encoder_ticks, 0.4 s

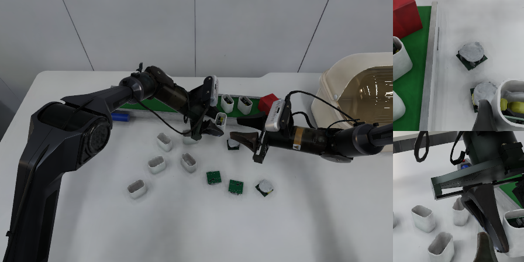R joints 8 112 -44 -66 -61 24, 364 -76 158, 40 88 -26, 91 -42 -4, 46. L joints -22 137 -104 -58 61 105, 411 -32 110, -9 -77 -64, -99 11 1, 47. Camera -13 33 677, 58 0 -82, -1 -100 0
2138,3321,1544,1299,1349,2323,46,1801,3606,868,1388,2742,3248,47

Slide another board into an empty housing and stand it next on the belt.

2161,3243,1593,1357,1467,2374,46,1849,3615,776,1424,2750,3150,2
